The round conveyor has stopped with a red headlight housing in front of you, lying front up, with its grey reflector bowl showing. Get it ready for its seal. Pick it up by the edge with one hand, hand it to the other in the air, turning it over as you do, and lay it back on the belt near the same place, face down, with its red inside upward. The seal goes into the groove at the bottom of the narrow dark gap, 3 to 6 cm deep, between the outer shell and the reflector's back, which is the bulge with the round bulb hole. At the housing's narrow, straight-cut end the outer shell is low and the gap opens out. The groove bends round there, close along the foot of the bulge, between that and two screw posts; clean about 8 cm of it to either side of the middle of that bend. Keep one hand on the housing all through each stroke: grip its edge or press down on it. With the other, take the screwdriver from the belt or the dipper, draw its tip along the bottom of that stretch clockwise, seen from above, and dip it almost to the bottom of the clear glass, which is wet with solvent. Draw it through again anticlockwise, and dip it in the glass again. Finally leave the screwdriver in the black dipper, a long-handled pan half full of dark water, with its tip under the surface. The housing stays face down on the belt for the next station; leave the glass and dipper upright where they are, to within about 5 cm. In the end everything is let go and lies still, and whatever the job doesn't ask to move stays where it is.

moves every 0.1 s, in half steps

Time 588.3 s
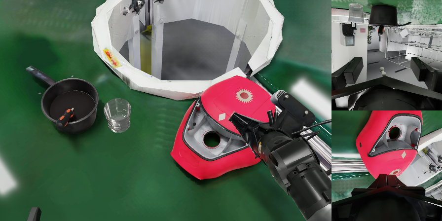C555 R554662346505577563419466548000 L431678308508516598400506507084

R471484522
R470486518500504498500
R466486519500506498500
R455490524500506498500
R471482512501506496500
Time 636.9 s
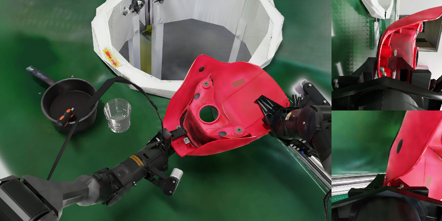C555 R569676358493589545431463562006 L518689358573519566517402509034

R505496507 L496526499497500510500
R505496507 L496522499497500508500
R505496507 L472508486497500504506
R505498505 L446494473496498503506
R504498503 L435484464
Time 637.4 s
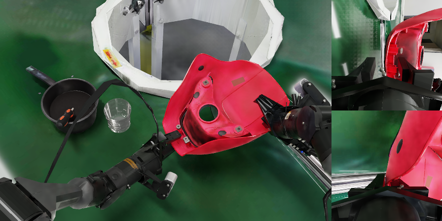C555 R569675358493588547431462561006 L513690356571523566521403511039

R503518504498500498494 L429472479495498495500
R503536504 L427466496494498489500
R503552504496500501494 L424466506492496487500
R502544502 L446476503495498491500
R504546499494500503494 L445482499493498491500
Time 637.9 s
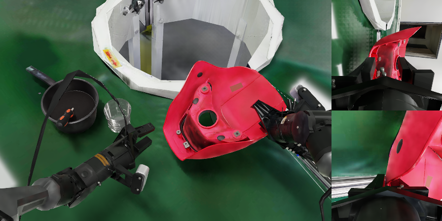C555 R569682359494589545430464561006 L498683357569521569515402515039

R504550499494502503494 L437486496491498491500
R504558499495504505494 L425484498489496489500
R504546499497504504494 L443490497491496491500
R504536497 L443494495489496493500
R504526497 L435498495487494494500
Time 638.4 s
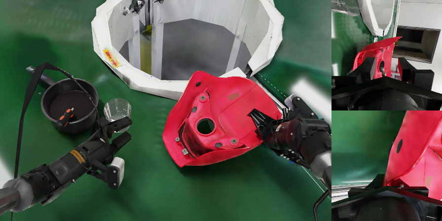C555 R569691359493590543430465562006 L484677357568520571510402519039

R504524497498502502494 L421500494485492492500
R503520496 L439508496485494494500
R503518496 L439514496483494494500
R503516494 L433518497481492494500
R503516496 L419520499479490493500
